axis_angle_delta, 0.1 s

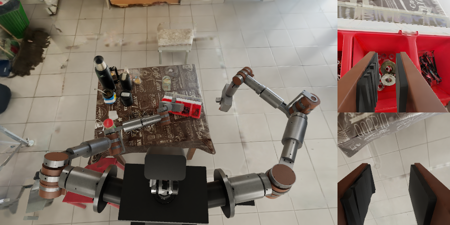R 524 -337 182, 2 5 -100, 99 -17 1, 30. L 579 -51 79, 55 -31 -78, -24 -95 20, 13. Camera -128 -4 1332, 46 0 -89, 3 -100 2

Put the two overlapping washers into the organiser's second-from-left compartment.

right position: 0.0 0.0 0.0; rotation: -0.32 0.17 -0.93 0.1; gripper: 3.0
left position: -0.1 0.0 -1.2; rotation: 0.66 0.58 0.48 0.2; gripper: 0.0
